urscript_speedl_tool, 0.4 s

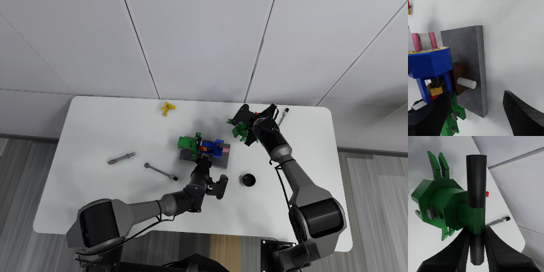R 196 792 377, 13 86 50, 54 -48 69, 18. L -9 873 223, 11 80 58, -25 59 -77, 70. Camera 958, -1 92 38, 100 1 0

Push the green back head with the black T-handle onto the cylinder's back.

speedl(in_tool([-0.096, -0.062, -0.055, 0.61, -0.05, 0.88]), a=5) # right
rq_move(255) # right
speedl(in_tool([0.000, 0.000, 0.000, 0.00, 0.00, 0.00]), a=5) # left
rq_move(75) # left
